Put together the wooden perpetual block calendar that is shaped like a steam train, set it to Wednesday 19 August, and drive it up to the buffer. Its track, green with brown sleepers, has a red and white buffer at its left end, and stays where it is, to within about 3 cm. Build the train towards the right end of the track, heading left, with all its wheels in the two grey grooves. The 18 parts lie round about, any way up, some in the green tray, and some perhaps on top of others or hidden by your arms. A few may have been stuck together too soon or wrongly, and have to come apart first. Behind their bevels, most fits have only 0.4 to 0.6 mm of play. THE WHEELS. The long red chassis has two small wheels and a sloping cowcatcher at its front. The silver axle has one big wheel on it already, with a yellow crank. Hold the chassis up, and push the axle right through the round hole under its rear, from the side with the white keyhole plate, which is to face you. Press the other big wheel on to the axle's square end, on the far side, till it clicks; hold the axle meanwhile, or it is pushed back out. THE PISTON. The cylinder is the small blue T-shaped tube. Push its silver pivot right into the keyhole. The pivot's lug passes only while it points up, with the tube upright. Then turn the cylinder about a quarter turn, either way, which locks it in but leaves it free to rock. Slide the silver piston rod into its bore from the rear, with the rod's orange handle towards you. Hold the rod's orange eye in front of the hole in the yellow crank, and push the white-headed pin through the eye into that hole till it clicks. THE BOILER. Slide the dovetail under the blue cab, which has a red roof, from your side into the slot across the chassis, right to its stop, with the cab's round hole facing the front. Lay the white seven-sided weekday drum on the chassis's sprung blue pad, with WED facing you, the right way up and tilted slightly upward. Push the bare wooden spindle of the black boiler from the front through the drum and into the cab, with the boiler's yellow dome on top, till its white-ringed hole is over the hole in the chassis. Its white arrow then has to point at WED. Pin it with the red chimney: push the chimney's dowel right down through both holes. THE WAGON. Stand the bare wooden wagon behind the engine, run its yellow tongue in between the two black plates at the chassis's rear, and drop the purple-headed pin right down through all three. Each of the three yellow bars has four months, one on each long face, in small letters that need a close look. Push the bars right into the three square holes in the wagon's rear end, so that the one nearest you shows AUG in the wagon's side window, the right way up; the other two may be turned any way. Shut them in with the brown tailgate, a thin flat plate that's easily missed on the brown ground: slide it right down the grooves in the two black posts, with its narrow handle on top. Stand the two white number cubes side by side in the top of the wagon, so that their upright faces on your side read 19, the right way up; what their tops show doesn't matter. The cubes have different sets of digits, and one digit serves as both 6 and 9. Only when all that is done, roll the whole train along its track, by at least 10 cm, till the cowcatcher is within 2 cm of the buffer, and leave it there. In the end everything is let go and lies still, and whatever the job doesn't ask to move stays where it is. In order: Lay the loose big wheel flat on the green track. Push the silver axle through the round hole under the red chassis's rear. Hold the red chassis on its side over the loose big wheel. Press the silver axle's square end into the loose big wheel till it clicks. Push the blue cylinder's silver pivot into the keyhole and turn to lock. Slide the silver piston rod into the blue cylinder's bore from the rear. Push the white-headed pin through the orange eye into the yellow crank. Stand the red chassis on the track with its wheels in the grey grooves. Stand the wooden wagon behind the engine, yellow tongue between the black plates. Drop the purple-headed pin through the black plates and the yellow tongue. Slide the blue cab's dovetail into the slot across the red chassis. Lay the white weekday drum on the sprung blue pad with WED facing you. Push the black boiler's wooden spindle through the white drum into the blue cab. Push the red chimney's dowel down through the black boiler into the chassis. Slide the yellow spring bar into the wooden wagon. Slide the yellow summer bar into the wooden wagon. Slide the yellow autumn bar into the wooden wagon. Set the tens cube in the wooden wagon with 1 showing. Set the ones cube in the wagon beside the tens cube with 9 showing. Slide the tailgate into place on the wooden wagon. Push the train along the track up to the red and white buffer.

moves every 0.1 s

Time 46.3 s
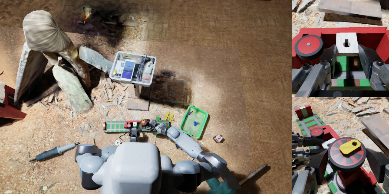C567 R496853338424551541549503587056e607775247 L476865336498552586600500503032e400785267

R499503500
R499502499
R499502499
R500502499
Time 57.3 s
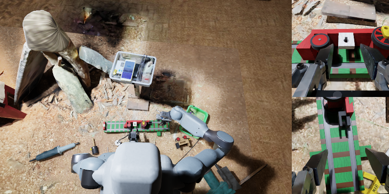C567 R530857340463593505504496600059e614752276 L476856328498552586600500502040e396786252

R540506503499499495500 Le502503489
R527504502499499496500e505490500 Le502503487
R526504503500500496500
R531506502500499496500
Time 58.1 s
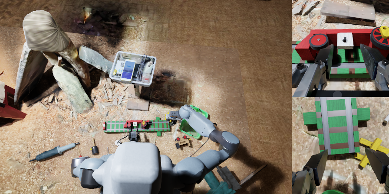C567 R554861342472596503500497600059e619746274 L476856328498552586600500502040e396787246

R540508503500499495500
R528506502500500496500
R526506501499500496500
R531506501499499496500 Le502502491
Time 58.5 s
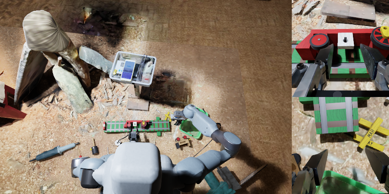C567 R566863343477597502498497600059e620744273 L476856328498552586600500502040e396787245

R539508503500499495500 Le503502490
R528506501500500496500
R526506501499499497500
R531507501499498496500
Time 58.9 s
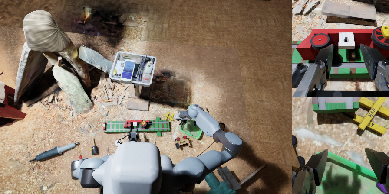C567 R577865343482598502496498600059e621743272 L476856328498552586600500502040e397788243

R540509503500499495500
R526507501500500497500e500503496
R527508501499500496500e500504497 Le503502492
R529510501499499496500 Le503502491
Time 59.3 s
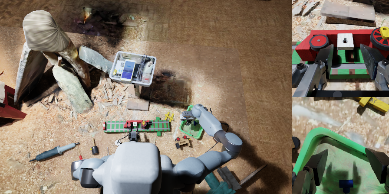C567 R589868344487599501494498600059e621743272 L476856328498552586600500502040e397788242

R536511502500499496500
R525508500500500497500
R526510500499500496500
R530513501499499496500
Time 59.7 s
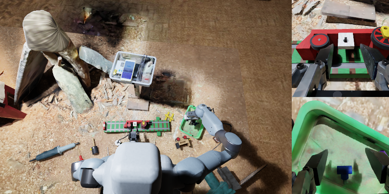C567 R600871345491600501493498600059e621744272 L476856328498552586600500502040e397788241

R535514501500499496500
R526510501500500497500
R520510499499500497500 Le503502493
R517510500 Le503502493
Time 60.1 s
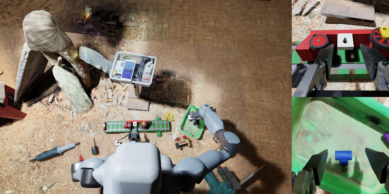C567 R609874345495600501492499600059e619745274 L476856328498551586600500502040e397788240

R517510499500499498500
R516508499500500497500
R511507498
R507506499
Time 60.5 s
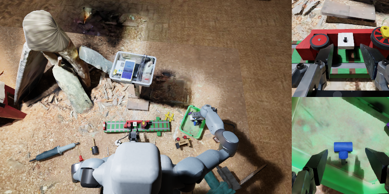C567 R616877346498600501492499600059e618746275 L476856328498552586600500502040e398788239

R508506499499499499500
R508506499
R507505499499500498500
R508504499
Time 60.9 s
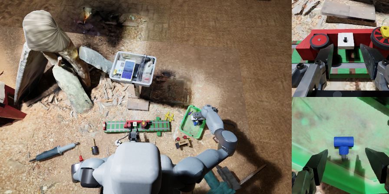C567 R618879346499600500491500600059e617747276 L476856328498552586600500502040e398788239

R504503499
R502502499 Le503501495
R500502499 Le503501495
hold
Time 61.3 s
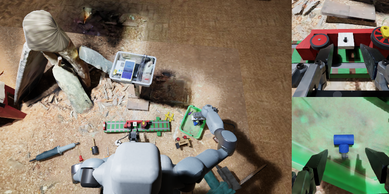C567 R619879346500600500491500600059e617747276 L476856328498552586600500502040e398788238

hold
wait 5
R499510499502501501500
R498517498503501502500
R498519495502502503500
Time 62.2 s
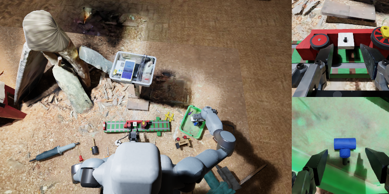C567 R618884345498600503492497600059e616749276 L476856328498552586600500502040e398788238

R499515498
R501512500
R500509501
R500507501
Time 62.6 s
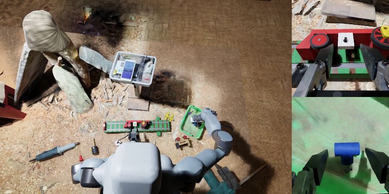C567 R618889345497600503493496600059e614753276 L476856328498552586600500502040e398788238

R500506501
R500507501
R500507501
R500506500
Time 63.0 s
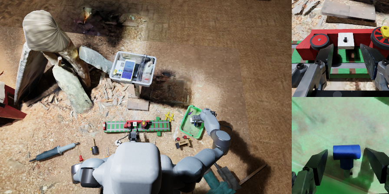C567 R618891345497600503493496600059e612754277 L476856328498552586600500502040e398788238

R501503500
hold
R500500500501500500460
R500500500501500500460
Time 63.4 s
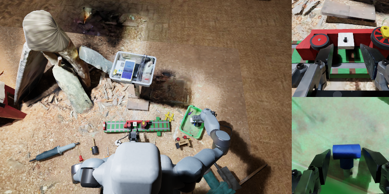C567 R618891345497600504493496600044e612754277 L476856328498552586600500502040e398788238

R499501500500500500460
R499501499500500500464
R500500500500500500464
R499500500500500500464
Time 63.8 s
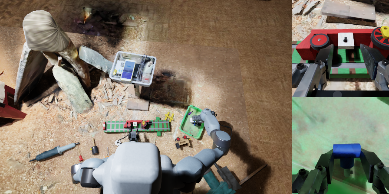C567 R618891345497600504493496600038e613754277 L476856328498552586600500502040e397788238

hold
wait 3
R497487499 L506490517499507499500
R495474499501500501490 L511479534498514498500
R484471499505500503490 L507470538500514498500
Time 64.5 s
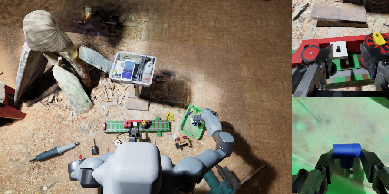C567 R618885344496600505493495600038e617750274 L479853335510554583599498490040e393785243

R471476498509499504490 L506471527500513498500
R464483495508498505490 L507478516499512498500
R463484492507498506490 L505478512500511498500
R465482494509499506490 L505479508500511498500e482484505
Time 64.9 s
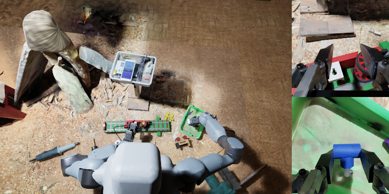C567 R606878343490598517493482598038e624744265 L483844341526555579596495472040e384778249

R465482493509499505490 L504479505499511499500e482483504
R476489494505499503490 L501486504499506499500
R475488496505498504490 L502485502500506499500
R473483497508499504490 L505484499499510499500
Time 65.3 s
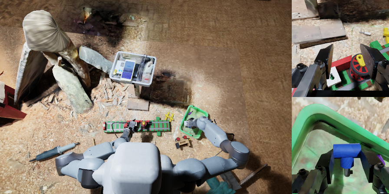C567 R595873341485595527492472596038e627740259 L484839341536556574592493461040e379773250

R467481493509499505490 L504480500499512499500
R476489494505499504490 L501485502500507499500
R477489494505499504490 L501485500500506499500
R474484496508500504490 L505484496499509498500
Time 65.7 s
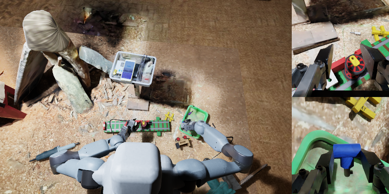C567 R585868339480591536493462592038e629738254 L486833340546557568586491449040e373766252

R467481492508499505490 L504479498499511498500
R477488494505499503490 L501486500500507499500
R479488495505499503490e502499490 L501486498500507499500
R474485495507499504490 L504484491499510499500
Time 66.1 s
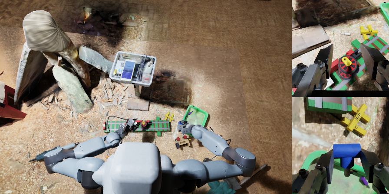C567 R575862337475586544494453588038e630736250 L488828338556557560578488439040e369759254

R467482492509499505490 L502480492499511499500
R478488495505499503490 L501486496500507499500
R478489493505499503490 L500486492500507499500
R474485495508500504490 L503484482499510499500
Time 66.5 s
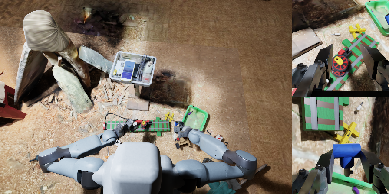C567 R565857336470579553496443582038e631735247 L489822333564557552569486429040e365753254

R466483490508499505490 L502480479499511499500
R479490492504499503490 L501487488500506499500
R480489493504499503490 L500488485500506499500
R475485495507499504490 L501486474499509499500
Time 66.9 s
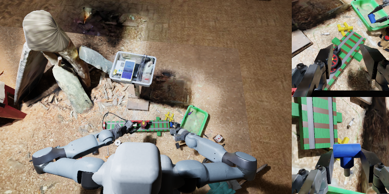C567 R555851334466573560498436577038e631736246 L489817326571556543560484422040e362746253

R466483491508499505490 L501483468499510499500
R478490493505499503490 L501489481499506499500e495488492
R477490492505499503490 L501496494e499498495
R474485495508499504490 L499499500
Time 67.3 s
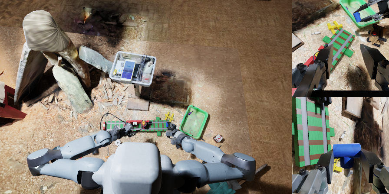C567 R545846332462564566500428570038e630737245 L490813319574556537554482418040e359741251

R465483490508498506490
R479491493504499503490
R479491493504500503490e497511495
R473485495507500504490e495515495
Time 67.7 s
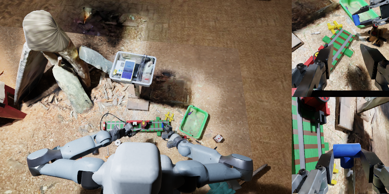C567 R535841330458556571503422563038e629741245 L490813319574556537554482418040e359741251

R465482492508499506490
R480489496505499503490
R480490495505499503490
R474485495508499504490
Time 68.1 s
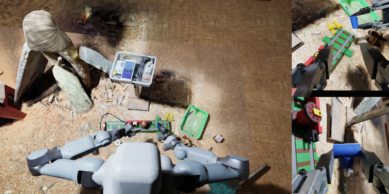C567 R525835329454546576506416554038e627747244 L490813319574556537554482418040e359741251

R466483491508499505490
R480491493504500503490
R480490494505499503490
R475486495508499503490
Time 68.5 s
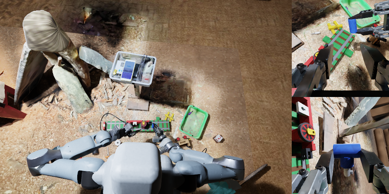C567 R515830326451536580510412546038e624753244 L490813319574556537554482418040e359741251

R469485492507499505490
R480491494504500503490e491516493
R485493496504500502490e492514492
R487492498504500502490
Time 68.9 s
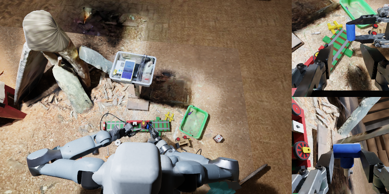C567 R505825324449527581514409539038e620760243 L490813319574556537554482418040e359741251

R486492498504500502490
R489494499504500502490
R491496498
R494498499502500501490
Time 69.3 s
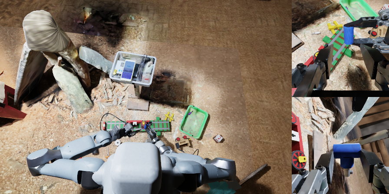C567 R501823323448522582516408535038e618763242 L490813319574556537554482418040e359741251

R494496499e496507492
R493497498502500501490e495507491
R494496500
R494496500502500501490
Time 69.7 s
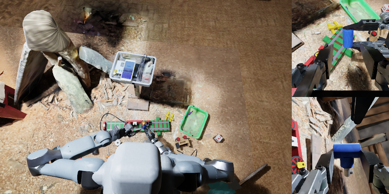C567 R498821322447519583517407533038e616766241 L490813319574556537554482418040e359741251

R498498501
hold
hold
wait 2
L508505504499500499500
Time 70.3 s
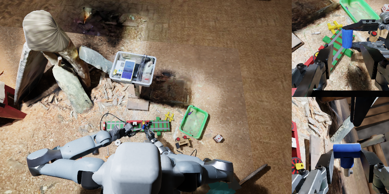C567 R498821323447519583517407532038e616766241 L490813319574556537554482418040e360742251

L514509506
L515510507499500498500
L511509506
L508508505
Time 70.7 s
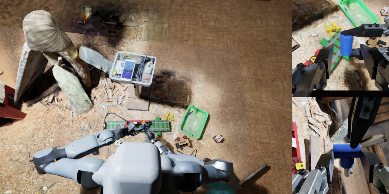C567 R498821323447519583517407532038e616766241 L495816322576555536554480418040e363748253

L507507504
L506506504
L505506503
L505505503
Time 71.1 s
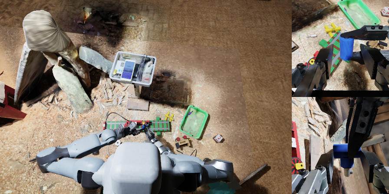C567 R498821323447519583517407532038e616766241 L498818323576555536554480418040e365752254

L505506503
L504504503
L502503502
L501502501
